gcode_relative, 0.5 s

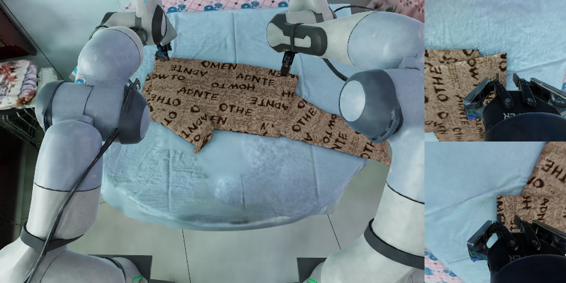R 716 -227 63, -1 2 -100, -95 30 1, 42. L 810 218 52, 18 -4 -98, 97 -13 18, 43. Camera -5 -4 933, 44 4 -90, 2 -100 -4

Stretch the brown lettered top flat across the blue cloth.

T1 G91 G1 X-0.1 Y0.1 Z0.4 A0.0 B0.0 C0.0 S41.7
T2 G91 G1 X0.1 Y-0.3 Z0.0 A-0.1 B-0.1 C0.0 S42.4
